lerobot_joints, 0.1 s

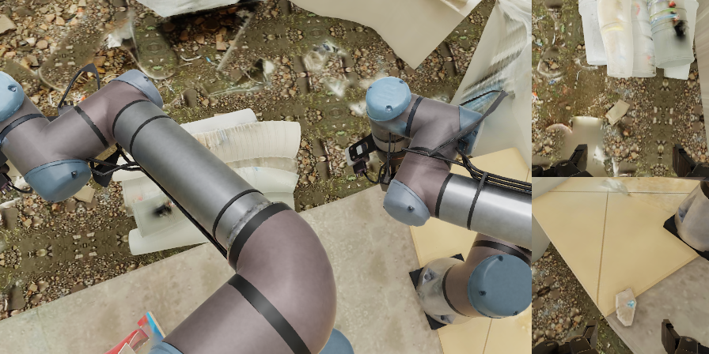R joints -49 -84 -130 -84 86 -6, 285 -144 261, -31 -35 -88, -75 66 0, 67. L joints 113 -68 95 -117 -90 -61, 505 551 294, 0 0 -100, -100 9 0, 87. Camera 157 393 1251, 20 -24 -95, -33 -93 16
{"right_j1.pos": -49.3, "right_j2.pos": -84.4, "right_j3.pos": -130.0, "right_j4.pos": -83.9, "right_j5.pos": 86.3, "right_j6.pos": -6.2, "right_grip.pos": 77, "left_j1.pos": 113.3, "left_j2.pos": -68.1, "left_j3.pos": 95.1, "left_j4.pos": -116.5, "left_j5.pos": -90.1, "left_j6.pos": -61.2, "left_grip.pos": 99}

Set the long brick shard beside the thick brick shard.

{"right_j1.pos": -49.1, "right_j2.pos": -82.4, "right_j3.pos": -131.1, "right_j4.pos": -84.9, "right_j5.pos": 86.1, "right_j6.pos": -7.5, "right_grip.pos": 77, "left_j1.pos": 113.3, "left_j2.pos": -68.1, "left_j3.pos": 95.1, "left_j4.pos": -116.5, "left_j5.pos": -90.1, "left_j6.pos": -61.2, "left_grip.pos": 100}
